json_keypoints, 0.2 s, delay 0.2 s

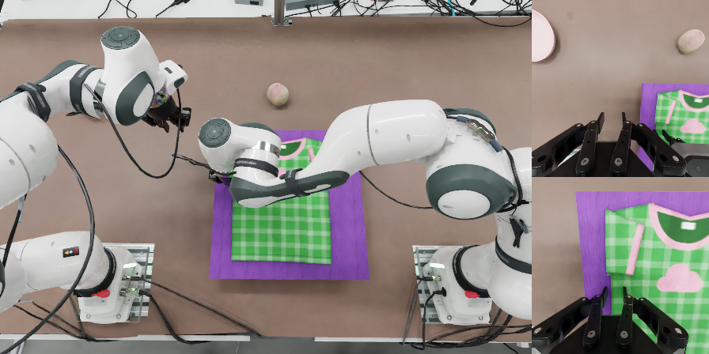R 254 141 99, 1 -1 -100, -4 -100 1, 35. L 384 309 220, 0 0 -100, -1 -100 0, 40. Camera -39 31 1042, 32 2 -95, 0 -100 -2
{"right": {"points": [252.0, 141.8, 218.9, 254.9, 168.2, 98.7, 252.4, 113.0, 99.2]}, "left": {"points": [384.6, 309.5, 340.5, 384.2, 279.6, 220.5, 384.7, 339.3, 220.5]}}

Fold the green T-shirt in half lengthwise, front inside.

{"right": {"points": [252.0, 140.0, 222.2, 253.4, 149.5, 102.1, 252.5, 129.4, 102.2]}, "left": {"points": [384.5, 309.4, 340.5, 384.1, 279.5, 220.5, 384.7, 339.2, 220.5]}}
